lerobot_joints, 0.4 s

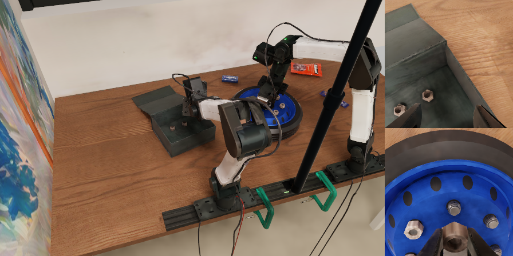R joints 34 107 93 -69 -7 -103, 307 -30 147, 2 14 -99, 69 71 11, 20. L joints 4 72 38 -6 15 17, 359 238 147, 75 -20 -63, -30 -95 -6, 42. Camera -487 511 912, 68 -21 -70, -29 -96 0
{"right_j1.pos": 34.1, "right_j2.pos": 106.8, "right_j3.pos": 92.9, "right_j4.pos": -69.5, "right_j5.pos": -6.6, "right_j6.pos": -102.9, "right_grip.pos": 21, "left_j1.pos": 4.0, "left_j2.pos": 72.4, "left_j3.pos": 38.2, "left_j4.pos": -5.8, "left_j5.pos": 15.4, "left_j6.pos": 17.0, "left_grip.pos": 43}

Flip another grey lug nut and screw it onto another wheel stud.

{"right_j1.pos": 36.3, "right_j2.pos": 115.2, "right_j3.pos": 100.1, "right_j4.pos": -74.4, "right_j5.pos": 0.0, "right_j6.pos": -113.8, "right_grip.pos": 13, "left_j1.pos": 5.8, "left_j2.pos": 99.6, "left_j3.pos": 61.4, "left_j4.pos": -24.9, "left_j5.pos": -6.7, "left_j6.pos": -17.1, "left_grip.pos": 44}
